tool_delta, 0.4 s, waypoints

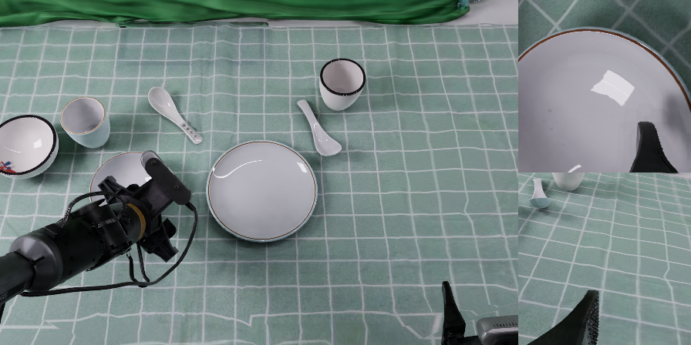R 290 628 141, -3 37 93, 98 -17 10, 99. L -161 719 275, 8 89 45, 67 29 -69, 41. Camera 761, 0 90 43, 100 0 0

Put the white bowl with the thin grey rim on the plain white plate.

L499500502499501500459
